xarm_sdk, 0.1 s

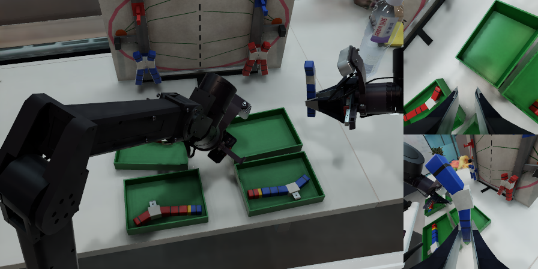R 348 -188 130, 39 86 -34, 85 -48 -23, 16. L 338 17 49, 45 -25 -86, -72 -66 -18, 30. Camera -148 109 715, 60 -8 -79, -14 -99 0
right.set_servo_cartesian([348.0, -188.0, 129.8, -146.2, -66.1, 29.2])
right.set_gripper_position(151)
left.set_servo_cartesian([337.8, 16.9, 48.9, -168.2, -28.7, -53.2])
left.set_gripper_position(289)

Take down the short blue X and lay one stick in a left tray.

right.set_servo_cartesian([344.7, -169.7, 101.6, -171.4, -45.0, 53.6])
right.set_gripper_position(0)
left.set_servo_cartesian([396.0, 50.9, 55.2, -171.7, -46.1, -33.8])
left.set_gripper_position(292)
